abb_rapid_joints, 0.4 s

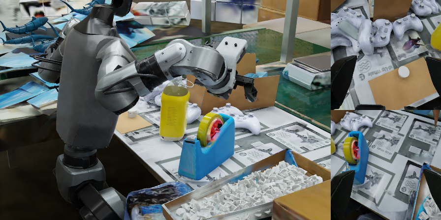R joints 37 -68 -81 -3 45 44 86, 174 -340 283, 68 45 -58, 51 -86 -7, 82. L joints 16 39 77 -50 -14 79 -85, 153 288 194, 77 -27 -58, -31 -95 3, 82. Camera -353 -1110 642, 40 83 -40, 90 -43 0
T_ROB_R: MoveAbsJ [37.3,-68.0,-80.6,-2.9,44.8,43.6,85.8], vmax, fine, tool0;
T_ROB_R: g_MoveTo 81.8;
T_ROB_L: MoveAbsJ [15.6,39.5,77.2,-50.4,-13.9,78.7,-84.7], vmax, fine, tool0;
T_ROB_L: g_MoveTo 81.8;

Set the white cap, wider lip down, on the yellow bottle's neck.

T_ROB_L: MoveAbsJ [15.5,40.5,71.3,-46.0,-12.7,73.8,-82.5], vmax, fine, tool0;
T_ROB_L: g_MoveTo 60.9;
